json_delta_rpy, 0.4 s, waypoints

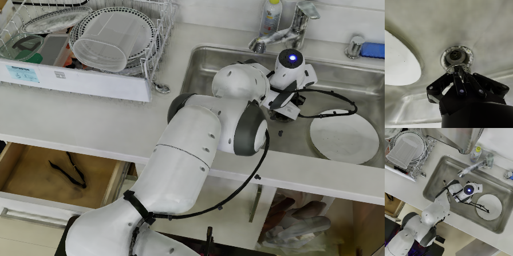R 774 -297 32, 33 -11 -94, 37 93 2, 15. Camera -194 -134 1155, 57 11 -81, 18 -98 0

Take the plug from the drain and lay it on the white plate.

{"arm": {"position": {"x": -16.0, "y": 5.9, "z": 24.1}, "rotation": {"roll": -0.5, "pitch": 0.8, "yaw": 0.9}, "grip": 0.00}}
